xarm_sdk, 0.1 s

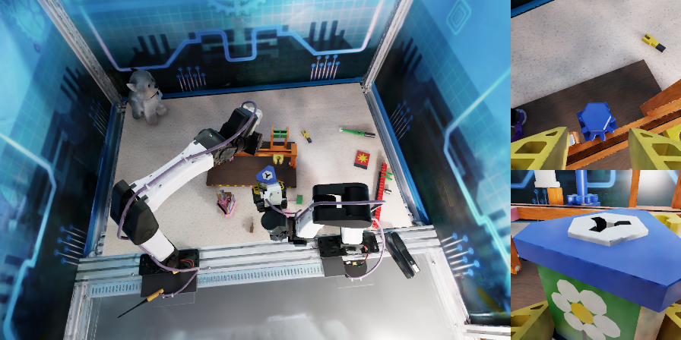R 212 -48 111, 99 10 -8, 10 -100 2, 57. L 332 -6 235, 62 -34 -71, -49 -87 -1, 37. Camera -185 9 982, 46 -2 -89, -9 -100 -2
right.set_servo_cartesian([211.5, -48.4, 111.1, 166.0, -85.2, 19.5])
right.set_gripper_position(525)
left.set_servo_cartesian([332.1, -6.4, 235.2, -179.6, -44.6, -29.4])
left.set_gripper_position(337)

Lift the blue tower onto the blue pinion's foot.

right.set_servo_cartesian([237.0, -9.9, 93.9, 183.5, -84.5, 4.1])
right.set_gripper_position(152)
left.set_servo_cartesian([332.2, -6.4, 235.5, -179.6, -44.6, -29.4])
left.set_gripper_position(344)
